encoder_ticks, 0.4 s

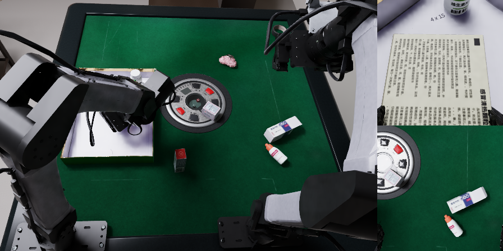R joints -13 76 95 -82 -5 -12, 277 -278 300, 46 -1 -89, -1 -100 0, 94. L joints -36 104 55 -31 -45 -77, 334 136 44, 52 49 -70, 70 -71 2, 64. Camera -121 -1 704, 52 -9 -85, -5 -100 7
1899,2917,3128,1120,1990,1917,94,1643,3231,2677,1699,1538,1175,64

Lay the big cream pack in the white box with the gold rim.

1899,2917,3128,1120,1990,1917,94,1642,3264,2687,1700,1542,1173,94
